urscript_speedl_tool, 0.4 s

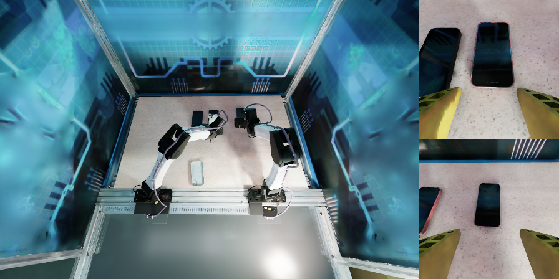R 224 897 647, -1 69 72, 100 -1 2, 92. L 10 953 635, -1 72 70, 100 3 -2, 85. Camera 972, -1 87 50, 100 1 0

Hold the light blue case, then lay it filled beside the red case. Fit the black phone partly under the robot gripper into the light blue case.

speedl(in_tool([-0.023, -0.007, 0.054, -0.02, 0.01, 0.01]), a=5) # right
rq_move(0) # right
speedl(in_tool([-0.057, -0.021, -0.098, 0.01, 0.00, -0.02]), a=5) # left
rq_move(22) # left
